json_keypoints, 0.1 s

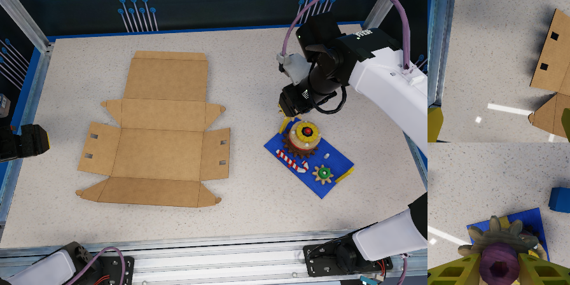R 340 -200 155, 24 11 -96, 43 -91 0, 28. L 246 416 191, 34 7 -94, 18 -98 -1, 93. Camera -1 6 696, 42 -1 -91, -5 -100 -1
{"right": {"points": [311.6, -213.5, 271.1, 329.9, -178.6, 155.2, 350.4, -222.1, 155.3]}, "left": {"points": [205.4, 408.0, 303.7, 255.7, 360.7, 190.5, 235.6, 471.7, 191.3]}}

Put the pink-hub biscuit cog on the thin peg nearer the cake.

{"right": {"points": [260.9, -276.5, 278.2, 282.9, -247.1, 161.9, 296.5, -288.0, 162.1]}, "left": {"points": [205.5, 407.9, 303.7, 255.8, 360.4, 190.5, 235.7, 471.6, 191.4]}}
